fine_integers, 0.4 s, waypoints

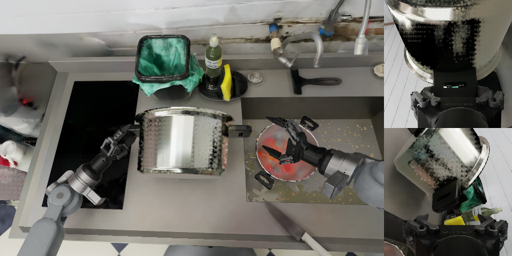R 431 -155 179, 58 73 -36, 51 2 86, 101. L 456 241 148, 73 -67 12, 16 0 -99, 90. Camera 150 -1 858, 40 7 -91, 3 -100 -7
43142,-15529,17911,12582,21268,16729,10130,45556,24053,14797,-6095,16201,-17450,8955

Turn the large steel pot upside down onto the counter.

41583,-14078,16248,7439,18614,17868,10171,45565,24052,14815,-6058,16197,-17551,4859
